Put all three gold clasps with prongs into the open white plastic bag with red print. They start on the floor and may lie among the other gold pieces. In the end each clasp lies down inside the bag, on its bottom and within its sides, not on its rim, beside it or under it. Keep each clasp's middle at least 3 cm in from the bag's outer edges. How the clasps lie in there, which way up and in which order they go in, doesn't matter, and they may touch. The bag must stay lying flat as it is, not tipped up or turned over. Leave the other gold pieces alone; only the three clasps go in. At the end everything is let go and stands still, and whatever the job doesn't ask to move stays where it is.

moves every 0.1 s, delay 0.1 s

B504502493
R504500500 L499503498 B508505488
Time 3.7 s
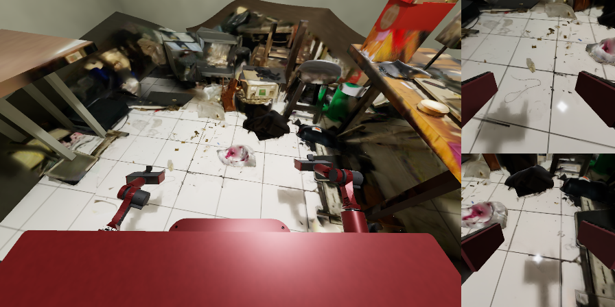C552 R607690384502568573600499498092e610652252 L391699372498567574600502501091e387655238 E500552

R504500500 L499503498 B513507484
R502500501 L499502499 B516509481
R502501501 B517509480
R502501500 B517509479
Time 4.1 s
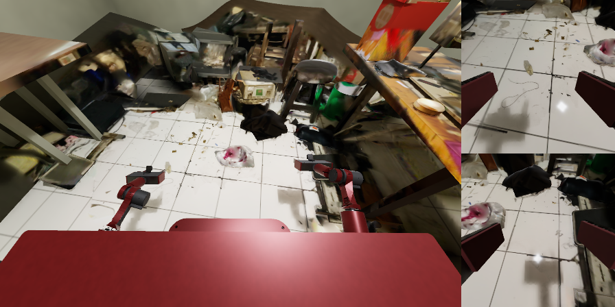C552 R605692384501568573600499499092e609654252 L390701370498567574600502501091e387656237 E500552

B517509479
B517509478
B517510479
B517510479
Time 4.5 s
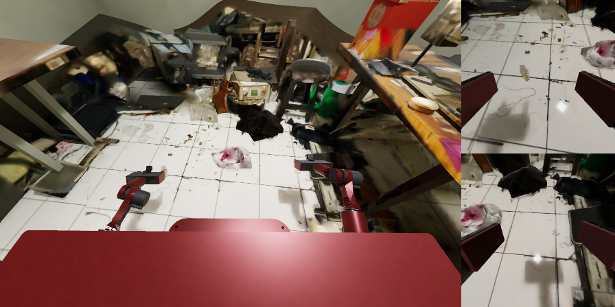C552 R606691384502568573600499498092e609653252 L391700374499567574600502500091e386655240 E500552

B517510479
B516509479
B516509478
B516509478
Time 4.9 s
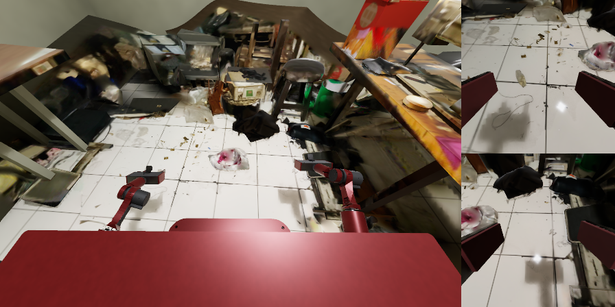C552 R607693385502568573600499498092e610655254 L392702374498567574600502500091e387657240 E500552

B517510478
B517510479
B517510479
B517510479
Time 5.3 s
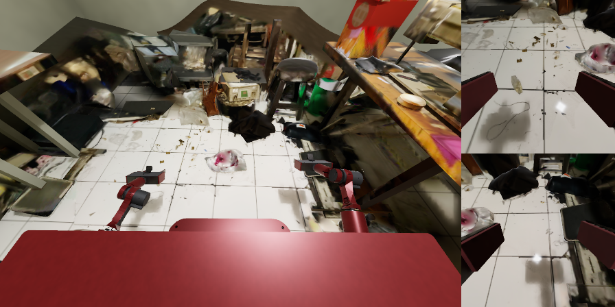C552 R606690384502568573600499499092e609652252 L391699371498567574600502501091e387655237 E500552

B517509479
B517509479
B517509479
B516510479
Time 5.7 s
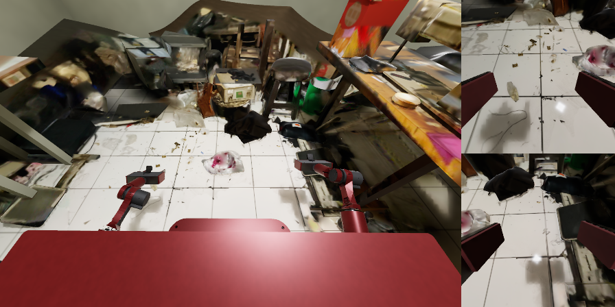C553 R607691381502568573600499498092e609653249 L392700371499567574600502500091e387656237 E500552

B516510479
B516510478
B517510478
B517510478
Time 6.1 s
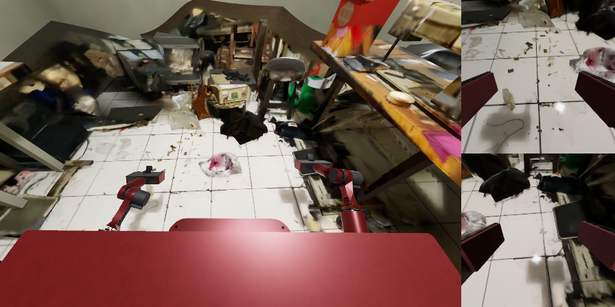C552 R605685385500568573600499500092e611647253 L390694369497567574600502502091e389649235 E500552

B517510479
B517510479
B516509479
B516509479
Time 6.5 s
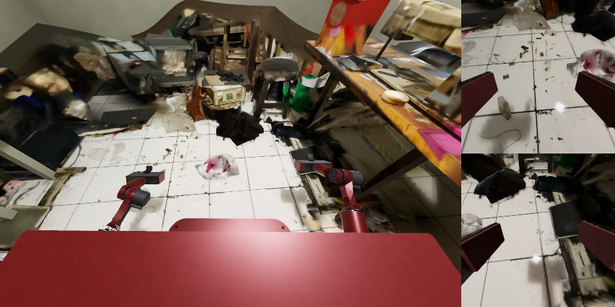C551 R609689387503568573600499497092e610650255 L393698377499567574600502499091e388653244 E500552

B516509479
B516510479
B517510479
B517510479
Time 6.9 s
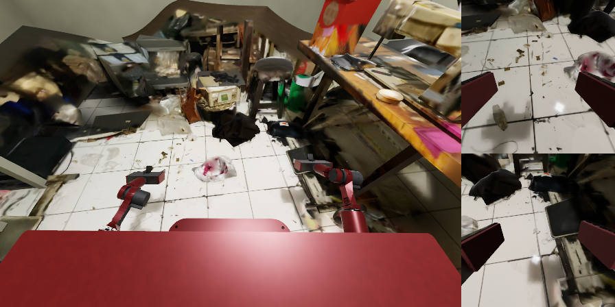C552 R607692387502568573600499499092e611653255 L392701374498567574600502501091e388656240 E500552

B517510478
B517510478
B516510478
B516510479
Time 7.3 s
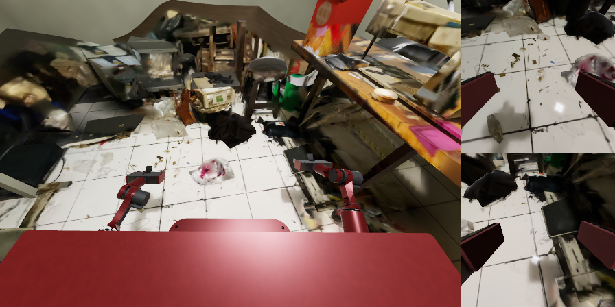C553 R608693381503568573600499496092e608654249 L392702373500567574600502498091e385657240 E500552

B516510479
B516510479
B517510479
B517510479
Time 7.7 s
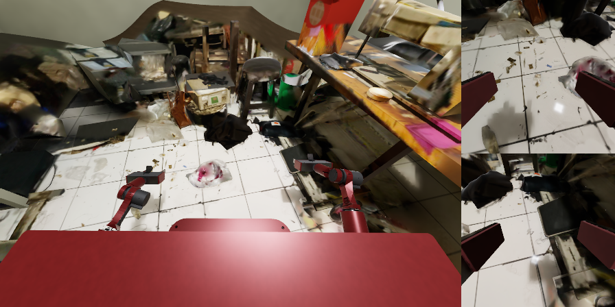C552 R609689386502568573600499498092e611651255 L394698376499567574600502500091e389653242 E500552

B517510479
B516510478
B516509479
B516509479
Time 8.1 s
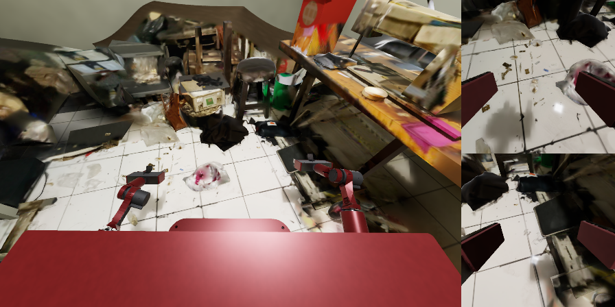C552 R608691385502568573600499498092e610653253 L392700373498567574600502500091e388655239 E500552

B516509479
B516510478
B516510478
B516510478
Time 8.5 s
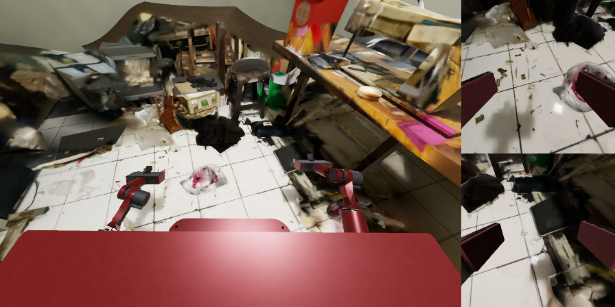C553 R609692382502568573600499498092e611653250 L393701371498567574600502500091e388656237 E500552

B516510479
B516510479
B517510479
B517510479
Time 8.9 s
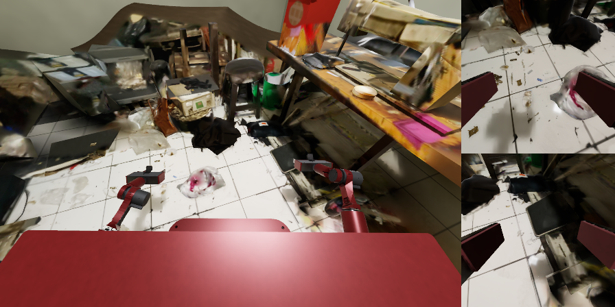C552 R606692386502568573600499499092e609654254 L390701374498567574600502501091e386657240 E500552

B517510479
B516510479
B516510478
B516510478
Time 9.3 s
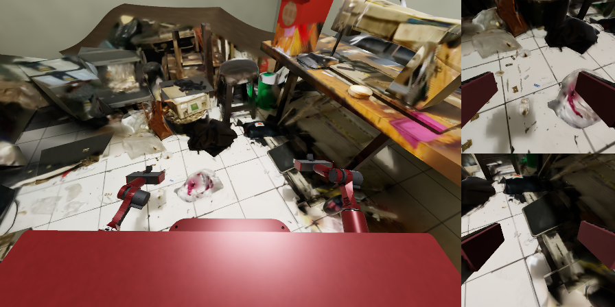C553 R607694380500568573600499501092e613656248 L392703363497567574600502503091e391659230 E500552

B516510479
B516509479
B516509479
B512507484
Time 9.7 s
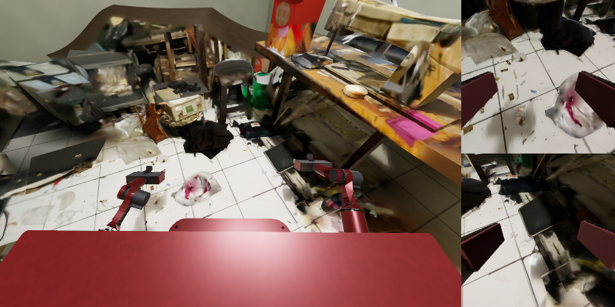C551 R606688387502568573600499499092e609650255 L390697374498567574600502501091e387652240 E500552

B508505490
B505502494
hold
hold
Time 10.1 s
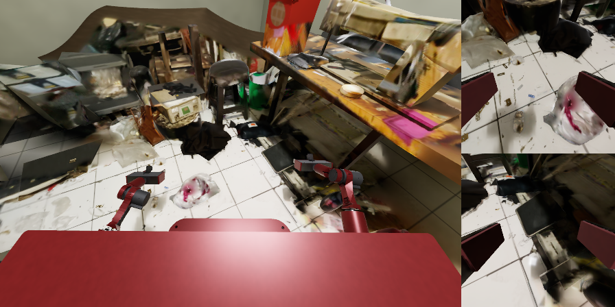C552 R607688384501568573600499499092e610650252 L391697370498567574600502501091e388652237 E500552

hold
hold
L500502501e499500502
L500510503498500499500e498500506
L499520506496499498500e497499513
